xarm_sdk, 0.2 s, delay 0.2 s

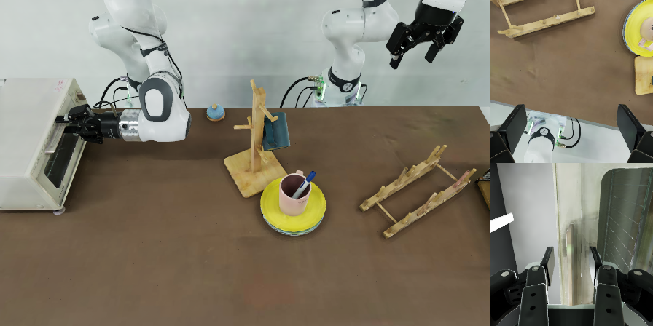R 410 -513 191, -3 -100 1, 0 -1 -100, 39. L 437 361 403, 0 0 -100, 25 -97 0, 87. Camera 1066 -35 892, -59 2 -81, 3 100 1
right.set_servo_cartesian([409.7, -512.6, 190.7, -89.2, 0.1, 178.1])
right.set_gripper_position(379)
left.set_servo_cartesian([436.7, 361.3, 402.5, 179.8, -0.1, 14.3])
left.set_gripper_position(845)

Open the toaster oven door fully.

right.set_servo_cartesian([405.1, -515.9, 191.3, -90.0, 0.0, 178.6])
right.set_gripper_position(0)
left.set_servo_cartesian([436.7, 361.2, 402.5, 179.8, -0.1, 14.3])
left.set_gripper_position(843)
